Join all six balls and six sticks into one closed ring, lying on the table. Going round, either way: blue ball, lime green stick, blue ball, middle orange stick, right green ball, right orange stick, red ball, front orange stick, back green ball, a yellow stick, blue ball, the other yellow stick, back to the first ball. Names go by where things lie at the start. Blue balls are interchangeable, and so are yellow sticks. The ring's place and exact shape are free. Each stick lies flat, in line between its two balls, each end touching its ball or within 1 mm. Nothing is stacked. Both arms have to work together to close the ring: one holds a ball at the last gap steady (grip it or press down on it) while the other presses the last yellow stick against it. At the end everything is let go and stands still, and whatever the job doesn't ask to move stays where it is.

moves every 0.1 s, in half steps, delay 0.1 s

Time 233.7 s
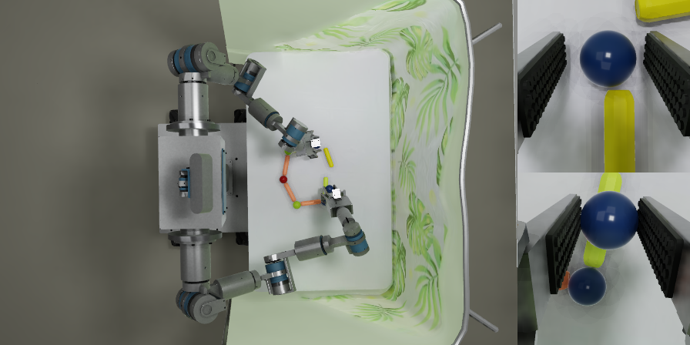C589 R583982237496594534599499515033e525927174 L574996283543590507517500401047e496951331

L500506500
L500502500500500500477
L499500502500500500477
L499500502500500500485
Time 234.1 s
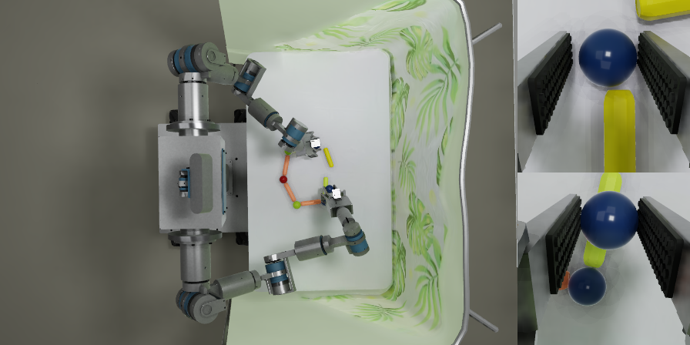C589 R583982237496594534599499515033e525927174 L574997283543590507517500401032e495951332

L500502500500500500493
L500500500500500500493
L500500500500500500493
L502500501
L504498501
L504498501
hold
L501500498
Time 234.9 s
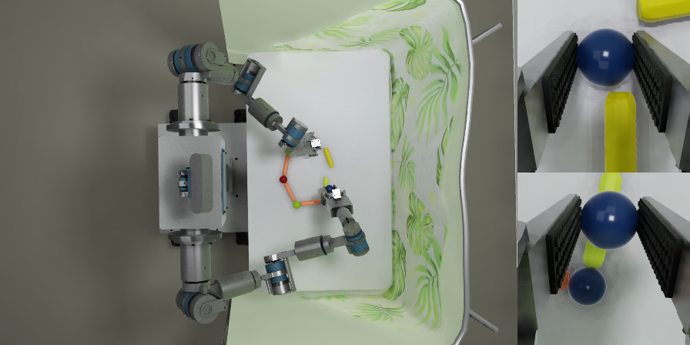C589 R583982237496594534599499515033e525927174 L574997283543590507517500402032e496951332

L502500497
L502500497
L503500495
hold
hold
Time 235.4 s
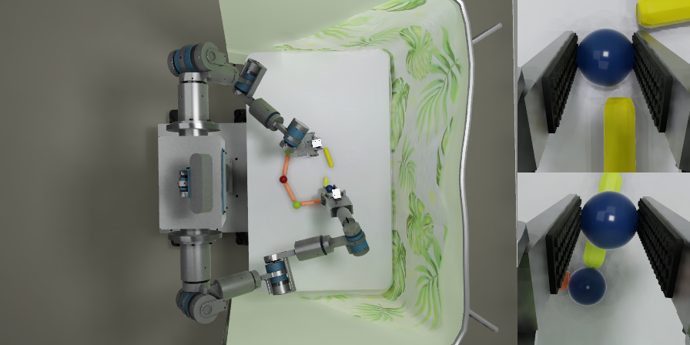C589 R583982237496594534599499515033e525927174 L575997283543590508518500402032e496950331

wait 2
L498500499
L498500496
L498498496
L498498496
L498498496
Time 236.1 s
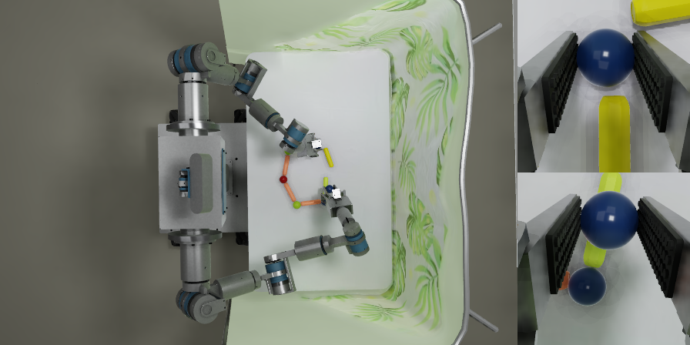C589 R583982237496594534599499515033e525927174 L575996282543590507517500402032e496950331

L498498496
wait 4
L497502501
L496504502
L498502503
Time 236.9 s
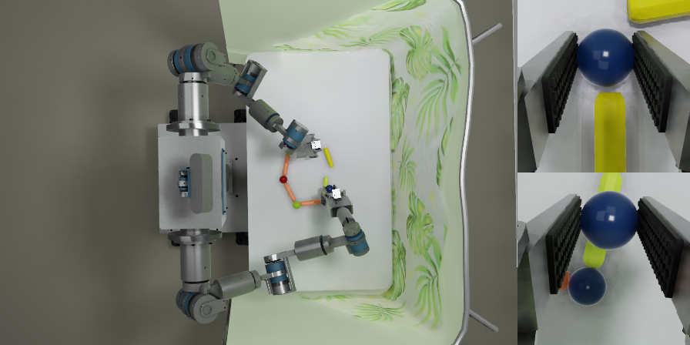C589 R583982237496594534599499515033e525927174 L574997281543590507517500402032e496950330

hold
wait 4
L497502501
hold
hold
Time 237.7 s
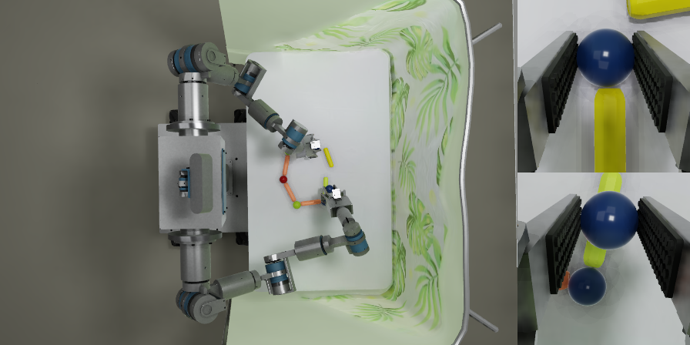C589 R583982237496594534599499515033e525927174 L574997281543590507517500401032e496951330

hold
hold
L499500502
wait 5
L502500501500500500521
L501500503500500500521
L500498500500500500516
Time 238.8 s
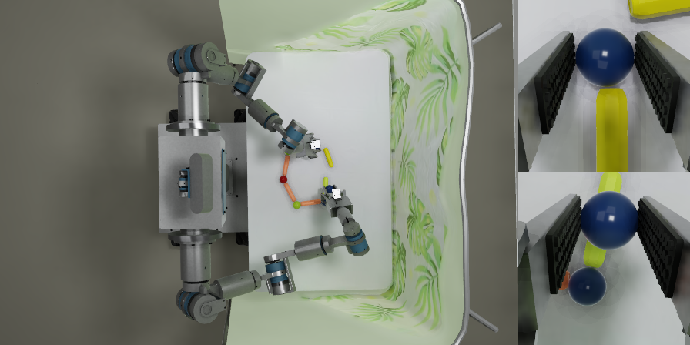C589 R583982237496594534599499515033e525927174 L574997282543590507517500402049e495951331

hold
hold
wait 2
L500478500
L500456500
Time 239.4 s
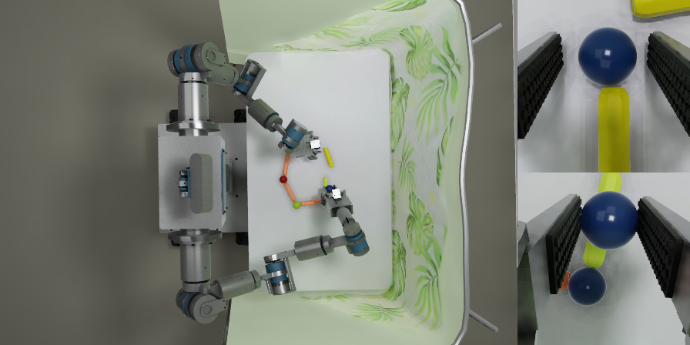C589 R583982237496594534599499515033e525927174 L574996282543590508518500402051e497950330

L503430499500500500524
L501412498500500500524
L501444498498500499515
L501482498
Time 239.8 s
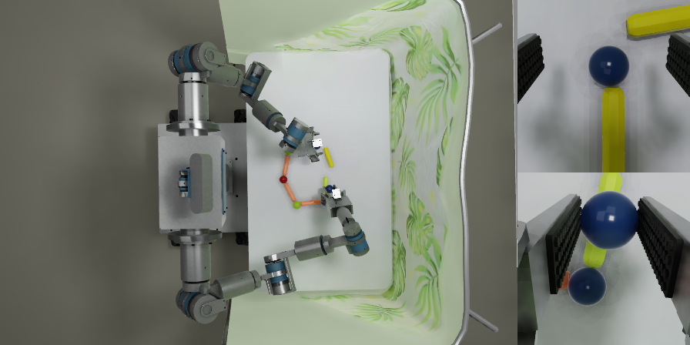C589 R583982237496594534599499515033e525927174 L574981281543590507518499402073e502947327

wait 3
Le500500500
L500500500500498500500e501500498
L500502500498494499500e500500500
L501502498496492499500e500500500
L503502499494490501500e500500500
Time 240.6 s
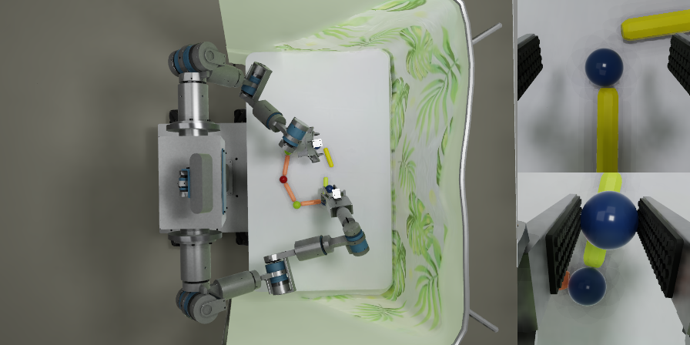C589 R583982237496594534599499515033e525927174 L574981281543590507521498402073e503946327

L502502501493486500500e501498498
L501502498492484502500e500500500
L501502498490484500500e501498498
L504502498488480499500e502500501
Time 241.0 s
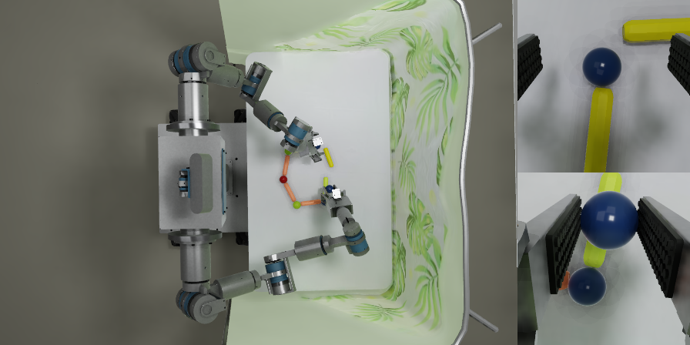C589 R583982237496594534599499515033e525927174 L574982282542591507530493405073e503946327

L504502498487478501500e503498499
L501502498487476501500e501498498
L502502497487474501500e501498498
L504504498484472501500e503498499
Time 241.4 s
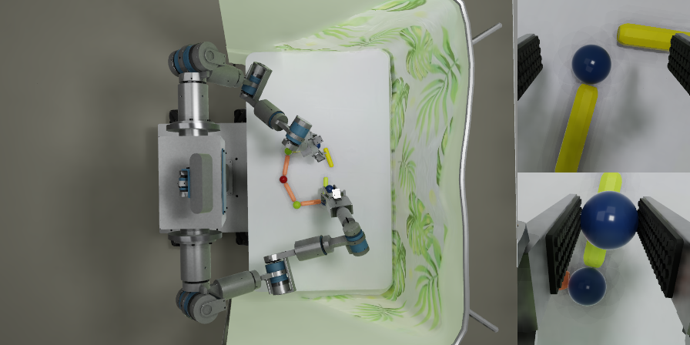C589 R583982237496594534599499515033e525927174 L574983281540591505548484414073e503946327

L504504498484470501500e502500501
L502504497484468501500e501498498
L503504495482466502500e501498498
L505504496482466502500e503498499
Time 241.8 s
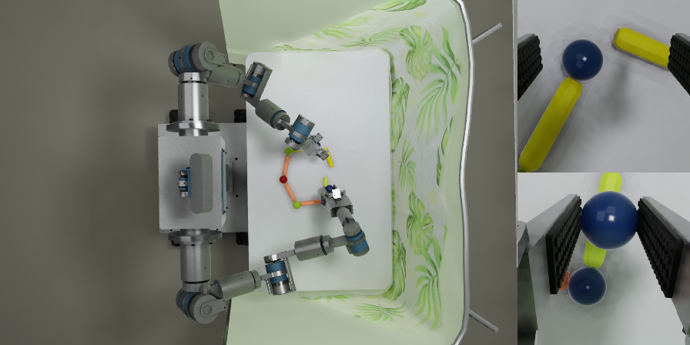C589 R583982237496594534599499515033e525927174 L575983280538592502568474431073e503946327

L505504496482464502500e503498499
L505502496481462504500e501498498
L503502495481460504500e501498498
L503504495481458504500e502498501
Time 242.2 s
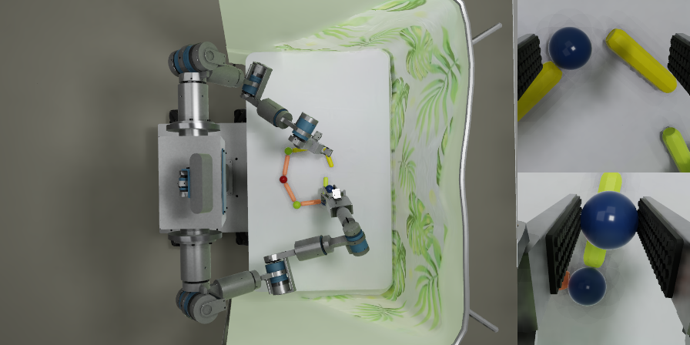C589 R583982237496594534599499515033e525927174 L576984280536593500585467458073e503945327

L503504495481458504500e502498501
L505504496479458505500e502500501
L505504496478456504500e500500500
L505504493478454504500e500500500
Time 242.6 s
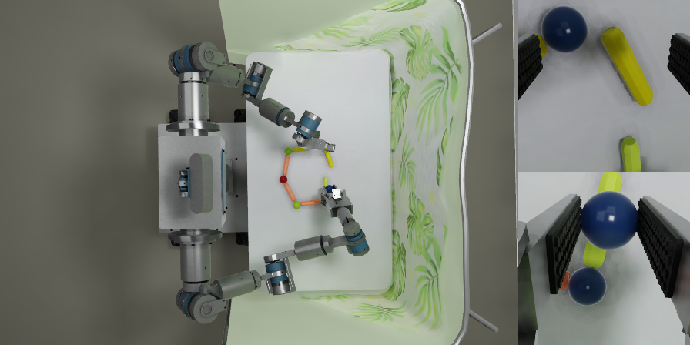C589 R583982237496594534599499515033e525927174 L577985278534594496594466493073e504945327

L505504493478454507500e503498499
L505504493478454507500e504496498
L505502493478452507500e503498499
L503502495480450508500e504498498
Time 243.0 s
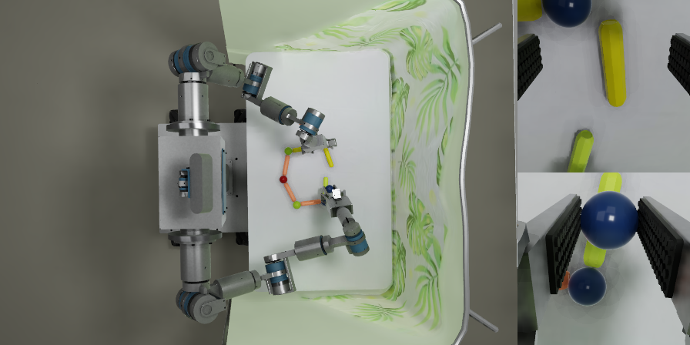C589 R583982237496594534599499515033e525927174 L577985277531595492591473533073e504945327

L505504493479450510500e504498498
L505502493479450510500e503498499
L505502493479450510500e502498501
L507502493479450510500e502498501
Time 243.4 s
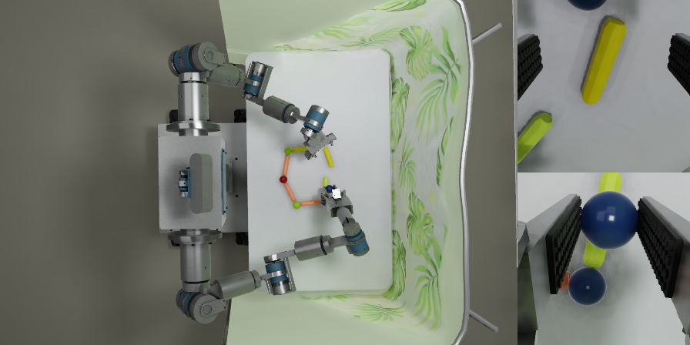C589 R583982237496594534599499515033e525927174 L578986276528595488572487568073e505944326

L507502493479450510500e500498500
L505502493479450510500e500500500
L503502492479448512500e503498499
L505502493481448514500e504496498
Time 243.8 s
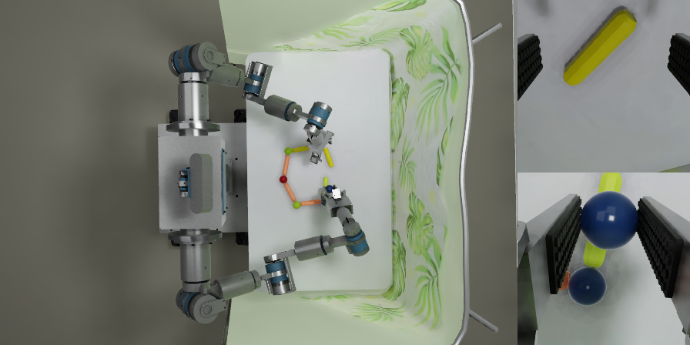C589 R583982237496594534599499515033e525927174 L579987274526595483540505591073e505944326

L505500493481450514500e503498499
L506500492479450512500e502498501
L506500492481450514500e502500501
L505500493481450514500e503498499
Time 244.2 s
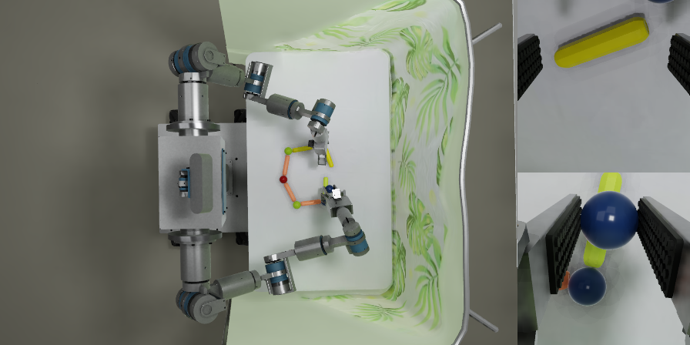C589 R583982237496594534599499515033e525927174 L580986272524595479507520598073e506944326

L506500492481450514500e501498498
L506500492483452515500e503498499
L505500493481452516500e503496499
L505500493481452516500e503498499
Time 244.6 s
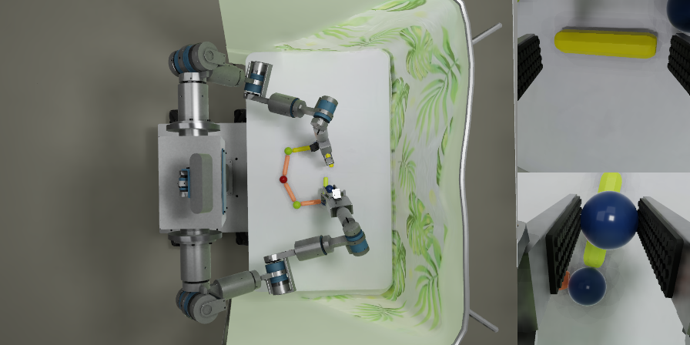C589 R583982237496594534599499515033e525927174 L582986271522594474463533587073e506943326

L506498492484454516500e503498499
L506498492484456516500e504496498
L505498493484456516500e503498499
L505498493484458516500e503498499
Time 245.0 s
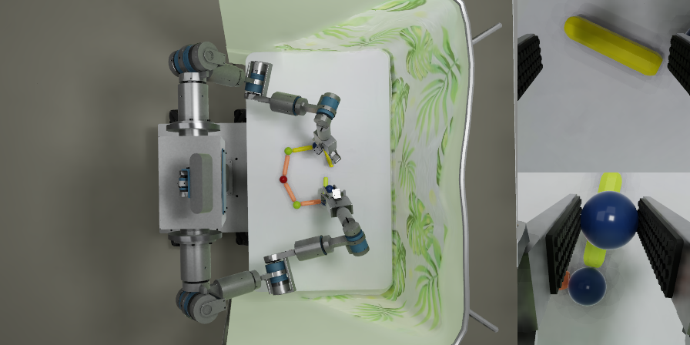C589 R583982237496594534599499515033e525927174 L583986269520593470435536567073e507943326

L505498493486460517500e503498499
L505498493486460517500e503498499
L505498493486460517500e503498499
L505498493487462515500e502498501
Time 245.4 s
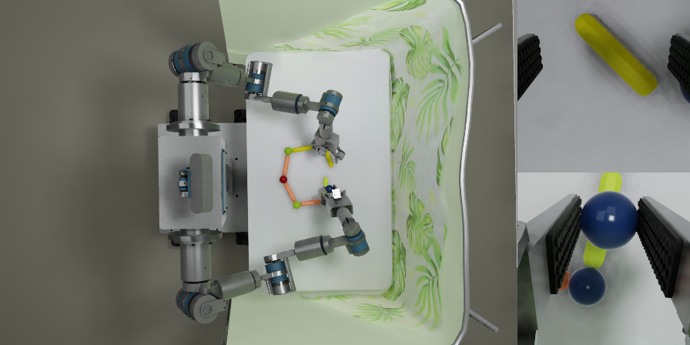C589 R583982237496594534599499515033e525927174 L583986268518592465412531536073e507942326

L505498493487464515500e502498501
L505498493489466516500e501498498
L505498496490468515500e503498499
L505498496491470513500e500500500
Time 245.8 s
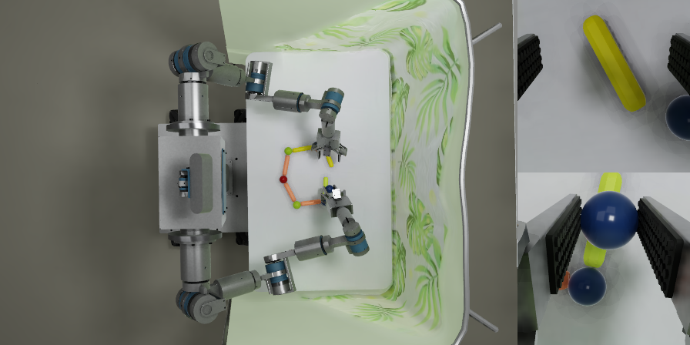C589 R583982237496594534599499515033e525927174 L585985267517591462403522509073e507942326

L503498495491472513500e500500500
L503498495491472513500e500500500
L503498495489474512500e500500500
L502498497492478511500e500500500
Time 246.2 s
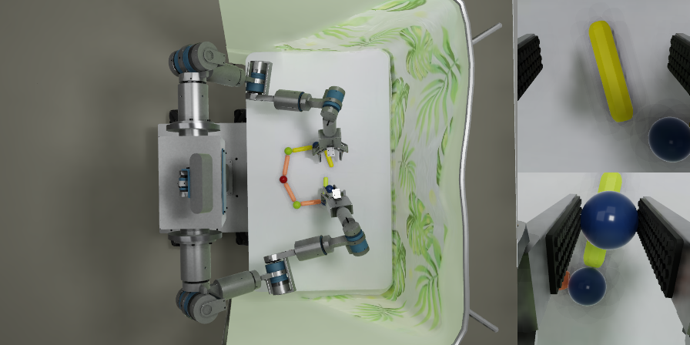C589 R583982237496594534599499515033e525927174 L586984266517590459402513487073e508942326

L502498497493480510500e503498499
L502498497493482510500e500500500
L502498497494484508500e503498499
L502498497495486507500e500500500
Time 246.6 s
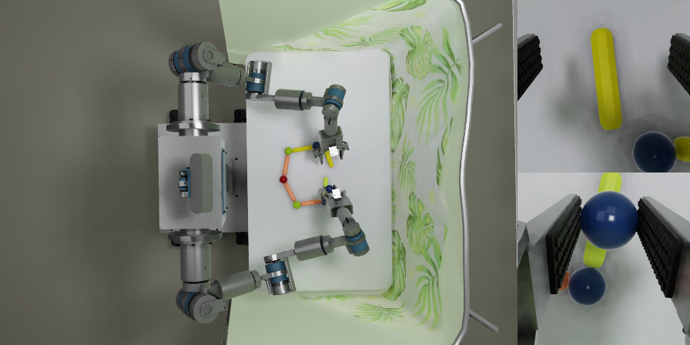C589 R583982237496594534599499515033e525927174 L586984265516589457403505475073e508942326

L501500498495488507500e500500500
L501500498497492505500e503498499
L501500498498494503500e503498499
Le501498498
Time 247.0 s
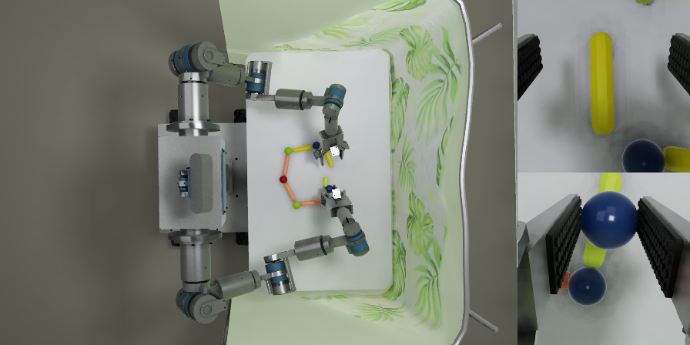C589 R583982237496594534599499515033e525927174 L586984264516588456405501468073e508942326

Le501498498
hold
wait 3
L499510509500498500461
L495518514500498500461
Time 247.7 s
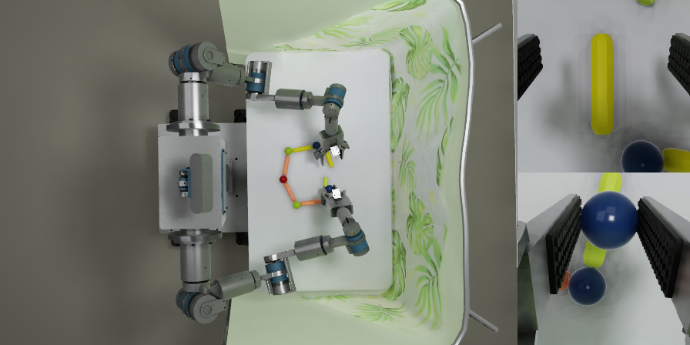C589 R583982237496594534599499515033e525927174 L586985265516588455406500466063e507942327

L493524517502500501472
L493524517502500501492
L495516514
L497520508
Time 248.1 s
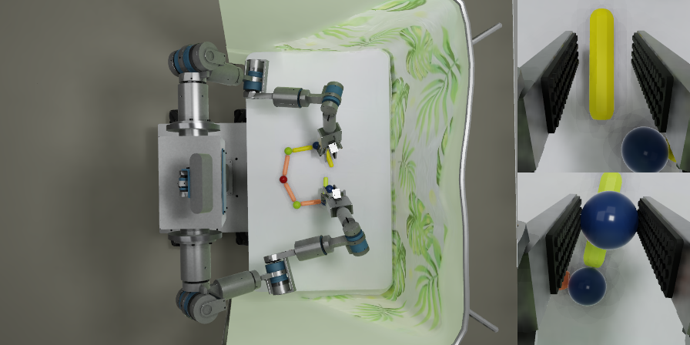C589 R583982237496594534599499515033e525927174 L585989268516589456406499465033e505944328

L498524506
L498528506
L498518503
L499516502
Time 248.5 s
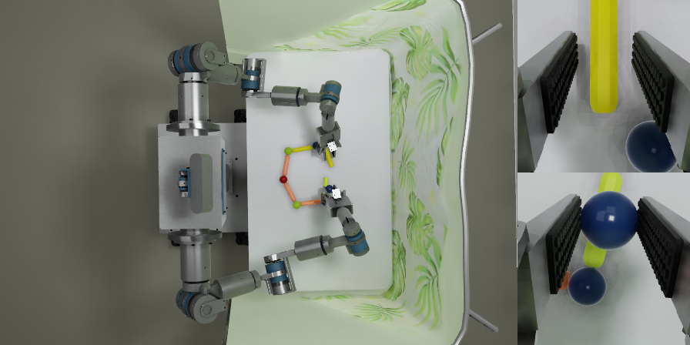C589 R583982237496594534599499515033e525927174 L585993269516588456406500465033e503945329

L500520500
L500518500
L500512500
L500506500500500500478
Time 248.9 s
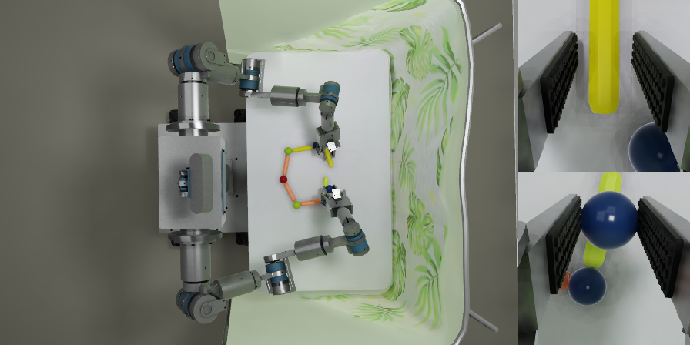C589 R583982237496594534599499515033e525927174 L585996269516588456406500465033e502946330

L498502499500500500478
L498500499498500499485
L500500500500500500494
L499502502500500500494
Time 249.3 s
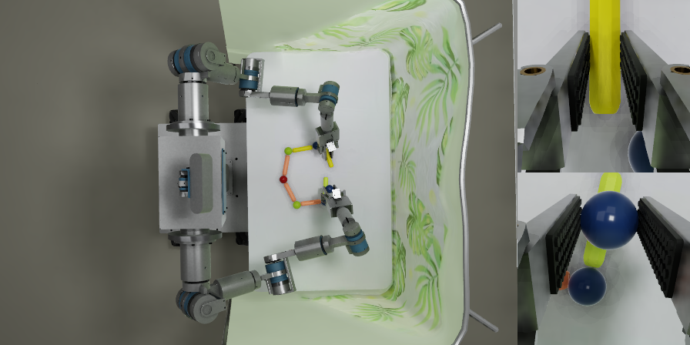C589 R583982237496594534599499515033e525927174 L585997269516588456406500465018e501946330

L500500500500500500494
R504502512 L499500497500500500504
R506504523 L499498497
R506504526 L499498497
R507504529 L498498496498502499500
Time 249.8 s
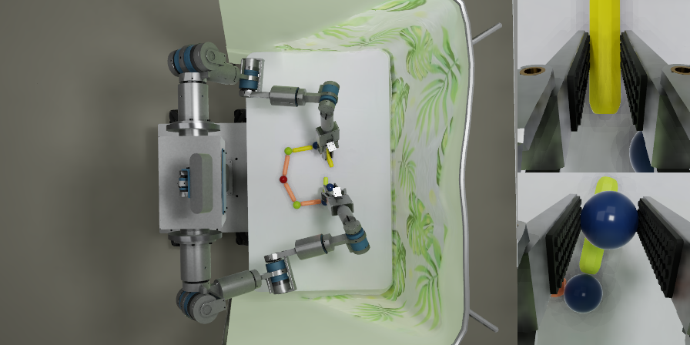C589 R584982240495594534599499515033e526925175 L585997269517588456406500465018e501947330

R507504529 L498498496498502499490
R505504525 L499498497
R503508524 L493498495500500500504
R503510524 L489500495
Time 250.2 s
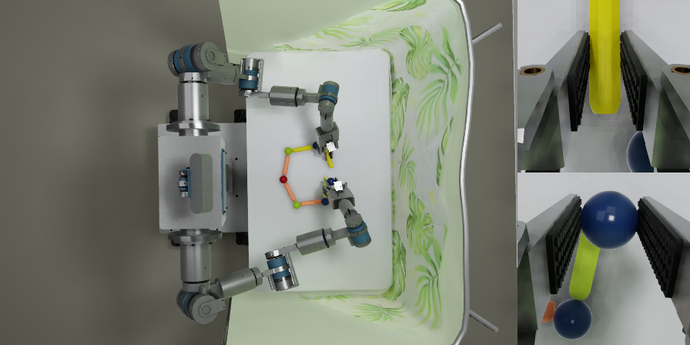C589 R585983245495594534599499515033e526923178 L585996269517588455406500466018e501947330

R504510522 L487500494
R504510519 L487500494
R502510518 L489500495
R500508517 L491500496
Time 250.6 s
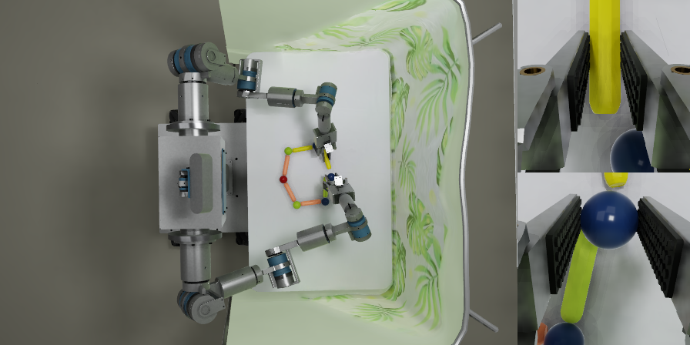C589 R586986250495594534599499515033e526922181 L582996267517588455406500466018e499948329

R500508514 L492500497500500500490
R501508513 L492502497500500500504
R501506513 L493500495
R502504511 L495500497
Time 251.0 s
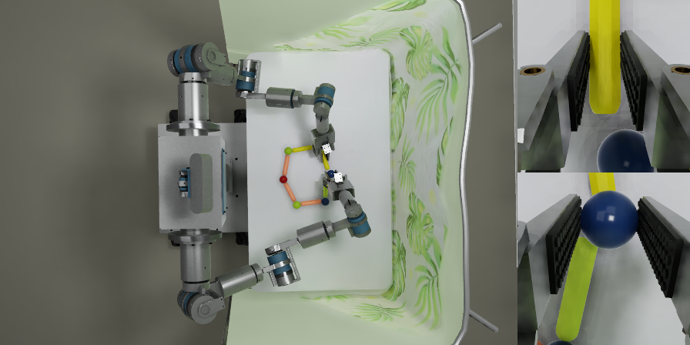C589 R586987253495594534599499515033e526921183 L581996267517588455406500466018e498948329

R500504510 L495500497500500500490
R502506508 L494500498
R500504507 L497500498500500500504
R499504502 L497500501
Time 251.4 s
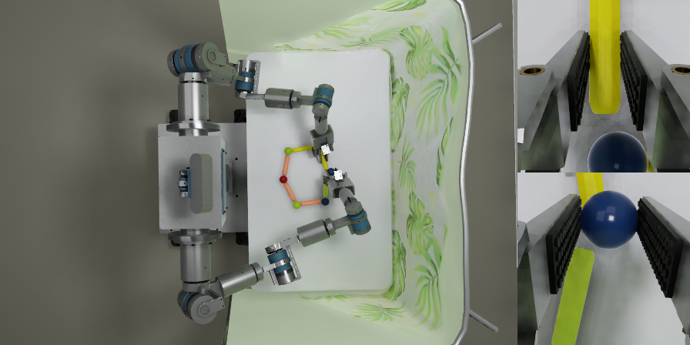C589 R586988255495594534599499515033e526920184 L580996266517588455406501466018e497949329

R498506499 L496500502
R497506498 L496502502500500500490
R497506498
R499504497 L499500502500500500504
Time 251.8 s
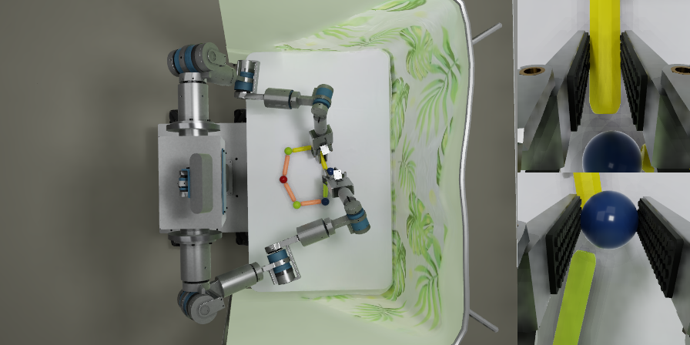C589 R586989255495594534599499515033e526920184 L579996266517588455406500466018e497949329

R499504497 L499500502
R498504499 L497500501500500500490
R497506498 L496500502
R497506498 L498500503500500500504
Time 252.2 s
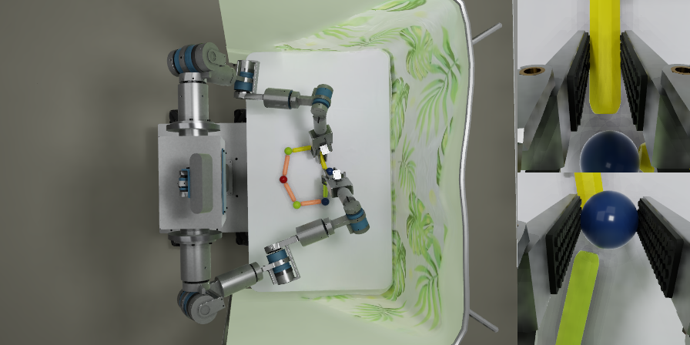C589 R585990255495594534599500515033e526921184 L578996266517588455406501466018e497949329

R499504497 L499502502
R499504497 L497500501500500500490
R498504499 L496500502
R498504499 L496500502500500500504
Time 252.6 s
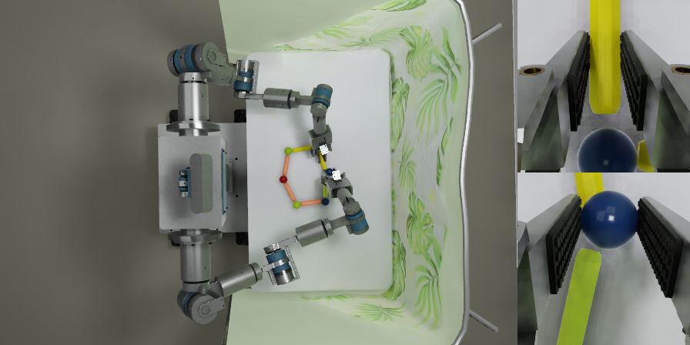C589 R585991254495594534599500515033e525922183 L578996266517588455406500466018e496949329

R498504499
R498504499 L497502501499500502490
hold
L500500500500500500504
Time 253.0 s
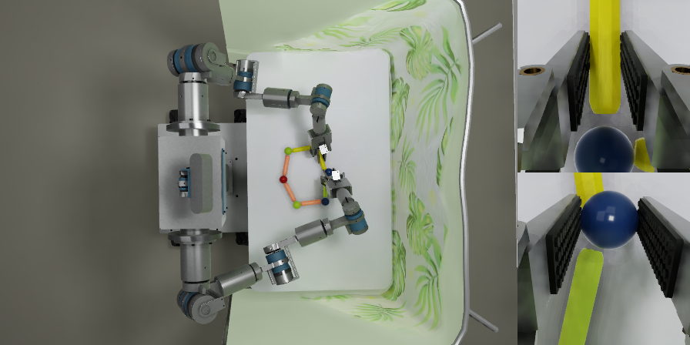C589 R585991254495594534599500515033e525922183 L578997266516588455406500466018e496949329

hold
L499500502500500500490
L499500502
L499500504500500500504
